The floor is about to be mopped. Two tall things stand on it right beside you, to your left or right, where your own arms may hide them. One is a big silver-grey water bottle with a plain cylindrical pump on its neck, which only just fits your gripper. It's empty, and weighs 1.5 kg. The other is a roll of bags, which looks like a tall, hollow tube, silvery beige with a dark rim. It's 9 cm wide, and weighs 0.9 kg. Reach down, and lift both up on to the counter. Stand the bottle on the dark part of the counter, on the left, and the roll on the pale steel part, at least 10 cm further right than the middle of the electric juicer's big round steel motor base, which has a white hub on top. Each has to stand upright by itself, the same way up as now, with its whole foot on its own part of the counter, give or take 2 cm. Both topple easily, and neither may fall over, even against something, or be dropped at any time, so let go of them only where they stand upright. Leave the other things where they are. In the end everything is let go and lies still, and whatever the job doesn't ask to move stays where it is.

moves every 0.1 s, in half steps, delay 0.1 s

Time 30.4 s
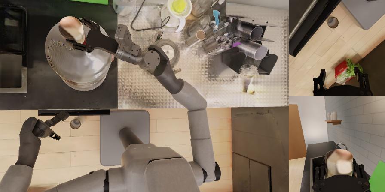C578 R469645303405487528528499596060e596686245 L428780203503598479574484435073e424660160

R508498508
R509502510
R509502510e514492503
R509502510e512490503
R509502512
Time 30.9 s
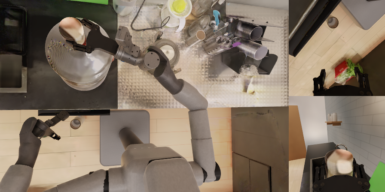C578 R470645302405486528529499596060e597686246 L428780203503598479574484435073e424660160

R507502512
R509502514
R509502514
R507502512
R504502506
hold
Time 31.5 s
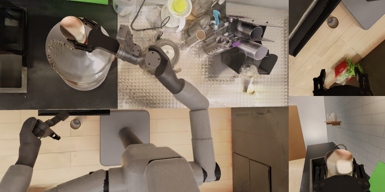C578 R470645303405486529529500596060e597685246 L428780203503598479574484435073e424660160

hold
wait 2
R493504490
R489506481
R489504481
R489506483
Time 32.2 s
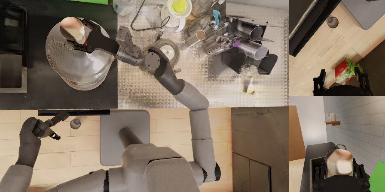C578 R470645302405486529530500595060e598685246 L428780203503598479574484435073e424660160

R489508483
R489508479e508490502
R487508479e510486501
R489510483
R489510483
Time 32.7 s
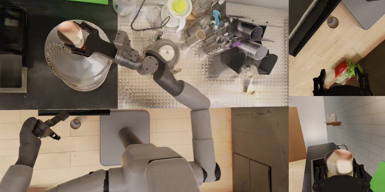C578 R468645299406486530530501595061e598685246 L428780203503598479574484435073e424660160

R489510483
R491510486
R493510490e504494500
R493510490
R493510490
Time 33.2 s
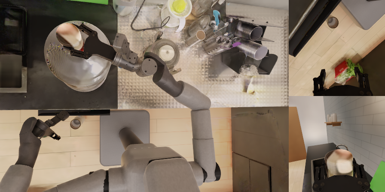C578 R468645297406485530530501595061e599684246 L428780203503598479574484435073e424660160

R494510492
R494510492
R494510492
R494510492
R494510492502500498514 L501514486
R494510492502500498513 L500526470500502500500
R514490491500498500511 L502542456502504498500
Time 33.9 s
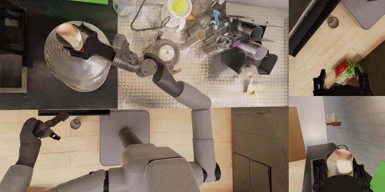C578 R468645297406485530530500595066e600684246 L428781202503598480574484434073e424660160

R538466492 L501552452506504498500
R553450487500502502500e548480501 L504556454508504498500
R557442481502504502500e550480501 L506554460508504496500
R543458484 L504540470506504496500
R548460490500508502500 L507546472510504495500
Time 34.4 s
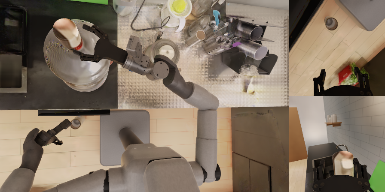C578 R478637294406486530531501595073e609681246 L429795193505599487570487430073e424661160

R555460487498512502500 L509560476518504495500
R565456485498516502500 L514570469520502491500
R565462485498518502500 L517570471519502489500
R569468484496518502500 L517568471517500489500
R571476486496518502500 L519568473517500489500
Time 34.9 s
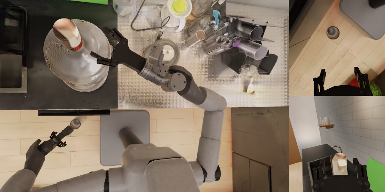C578 R491630291410486542542505591073e617681245 L432809190512599505568496426073e422667163

R573480486496516502500 L521570475515498489500
R571486484496514500500e532522490 L521570475513498489500
R573488484496512500500e531526488 L521570479513498489500
R573490480496510502500 L519570481511500489500
R575492480496508502500 L519572485509500489500
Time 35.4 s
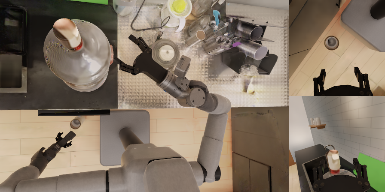C578 R511626286416489554553509584073e628685242 L439828187523595522568500427073e420684170

R573496478498506502500 L519572489510498491500
R573498482498504504500 L520570493510498493500
R573502482496504504500 L520570495510498493500
R573504484496504504500e543532472 L520570501510498495500
R575504484498504504500e542534468 L520570505508498498500
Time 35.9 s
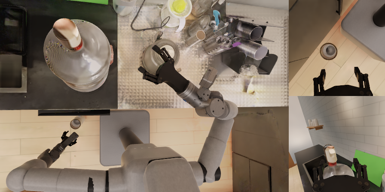C578 R528626280418489556554513583073e640690236 L444845187529590532570503428073e424704174

R575506488496502506500 L521568511508496498500e532576490
R576506492496502508500 L519566519510494499500e535574486
R576508498497504510500 L519564523508494502500
R578508502499506510500 L520562529506494502500
R579510508499506510500 L514546529506494502500
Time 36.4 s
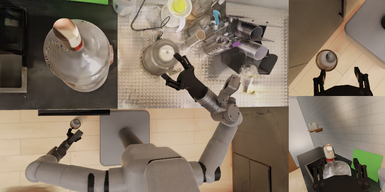C578 R544628277419485556554518582073e651697226 L449860192528588539572507431073e431720173

R579510512501506510500 L509534520
R577510514501506510500e531536444 L500518508
R577510516502508508500e527534445 L498506502
R577510516504508508500
R577510518506508506500
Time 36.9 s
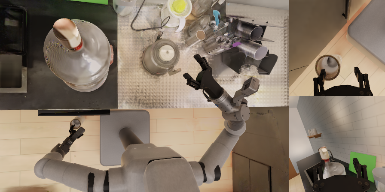C578 R564629279422477559555521581073e661704211 L451866196527587541574509433073e436727174

R577514520508508504500
R579514524508508502500
R577518526508508500500
R578518528508508500500e506522460
R578520530506510500500e502522466
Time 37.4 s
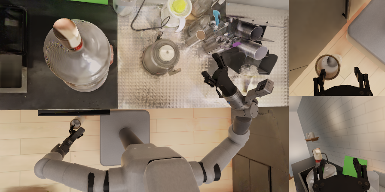C578 R581632282425471559558514580073e666708198 L451866196527587541574509433073e436727174

R576520530506510500500
R574522528506510498500
R576524528504510498500
R575526526502512498500
R575526526502512496500
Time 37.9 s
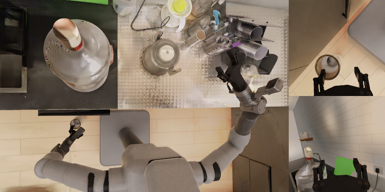C578 R597637287428469562562509578073e667711191 L451866196527587541574509433073e436727174

R573526522502512496500
R575526522502512496500e495516480
R575528518500512496500e495516482
R577528516498514498500
R577526510498514496500
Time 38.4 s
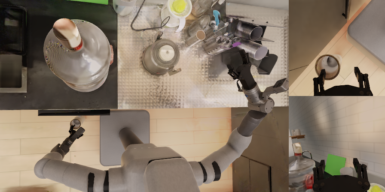C578 R614643291432472567569505572073e667713185 L451866196527587541574509433073e436727174

R577526508498512494500
R578524506498512494500
R578524504498514494500
R576524500496514494500
R576522498496514492500
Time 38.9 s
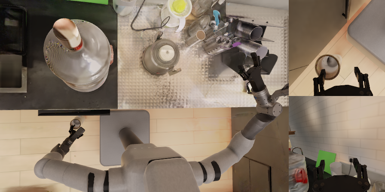C578 R631649292437476574575503566073e668714180 L451866196527587541574509433073e436727174

R578522496496514492500
R578520494494514492500
R580520494492514492500
R580518494491514490500
R576518494489514491500e504492492
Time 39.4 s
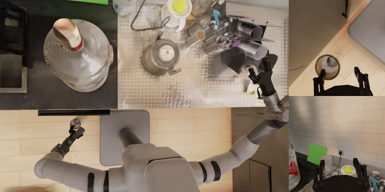C578 R651655290444486581582500557073e669713175 L451866196527587541574509433073e436727174

R566516495490514493500e504494494
R550506495494510496500
R540506496496508496500
R538510498494508496500
R534508498494508496500
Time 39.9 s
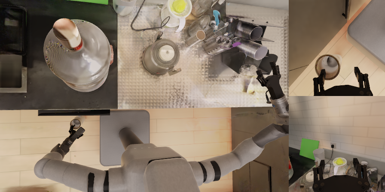C578 R662658288449493586586500551073e670711173 L451866196527587541574509433073e436727174

R528506499496506496500
R522504499498504496500
R520504501498504498500
R518504501498504498500
R518504501496504498500
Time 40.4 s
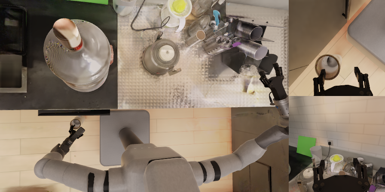C578 R667659288451497587587500549073e671709172 L451866196527587541574509433073e436727174

R518504499496504498500
R518502499498504496500
R512502501
R508500502
R506500502
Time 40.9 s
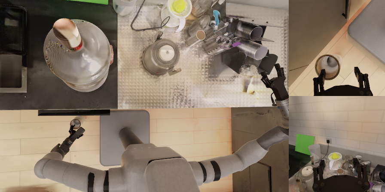C578 R669660287452500588588500548073e671707172 L451866196527587541574509433073e436727174

R506500502
R506500502
R506500502
R504500502
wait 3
L500516506498484502460
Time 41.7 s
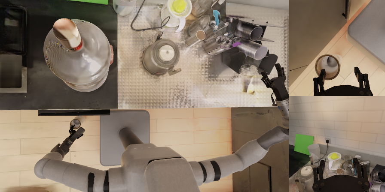C578 R669660288453500588588499547073e671707172 L451866196527587541574509433073e438728173

L501534512496470502460
L511540509496478502471
L508538508496490502491
L504536508
L504534508498498502500
